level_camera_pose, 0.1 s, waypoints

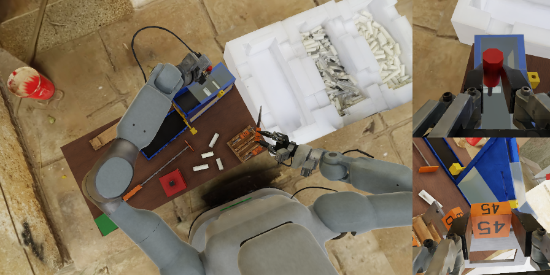R 215 1077 104, -82 40 41, 4 -67 74, 40. L 14 1045 363, 45 81 38, 65 -1 -76, 18. Camera 1493, 0 100 9, 100 0 0
R554769276418540541504433574040 L503761341545581538565499424018

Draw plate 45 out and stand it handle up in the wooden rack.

R554770274423538551528449581000 L503761341545581538565500424000
